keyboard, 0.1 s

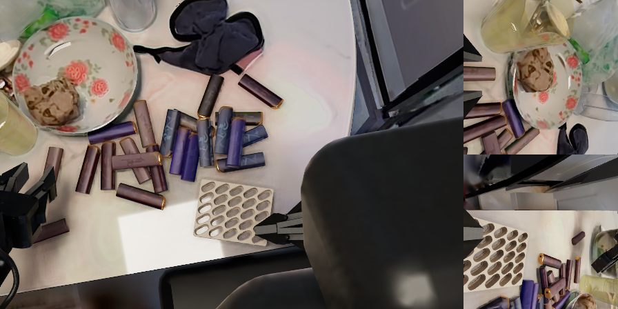R 54 844 79, -83 56 -4, -6 -1 100, 0. L -284 802 152, 11 70 70, 99 -1 -14, 33. Camera 874, 0 97 22, 100 0 0

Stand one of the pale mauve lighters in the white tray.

L> f1
